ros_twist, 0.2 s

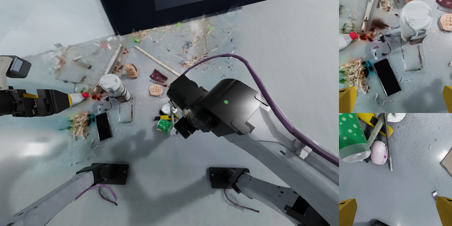R 244 -94 185, 13 -3 -99, 69 -71 11, 86. L 272 350 317, 48 -1 -88, -2 -100 0, 93. Camera 160 -15 571, 28 3 -96, 3 -100 -2

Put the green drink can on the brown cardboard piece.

right_twist: {linear: {x: -0.009, y: 0.111, z: -0.061}, angular: {x: -0.05, y: 0.16, z: 0.39}}
right_gripper: {position: 0.085}
left_twist: {linear: {x: 0.000, y: 0.000, z: 0.000}, angular: {x: 0.00, y: 0.00, z: 0.00}}
left_gripper: {position: 0.093}
